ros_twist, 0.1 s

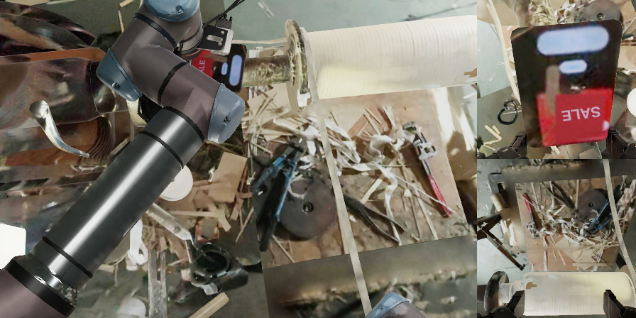R 372 -463 442, 50 -1 -87, 2 100 0, 88. L 667 39 275, 24 -1 -97, -92 31 -23, 86. Camera 123 -5 1153, 34 -4 -94, -11 -99 0

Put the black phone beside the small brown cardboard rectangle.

right_twist: {linear: {x: 0.000, y: 0.000, z: 0.000}, angular: {x: 0.00, y: 0.00, z: 0.00}}
right_gripper: {position: 0.088}
left_twist: {linear: {x: 0.274, y: -0.022, z: -0.121}, angular: {x: -0.04, y: 0.06, z: 0.44}}
left_gripper: {position: 0.045}
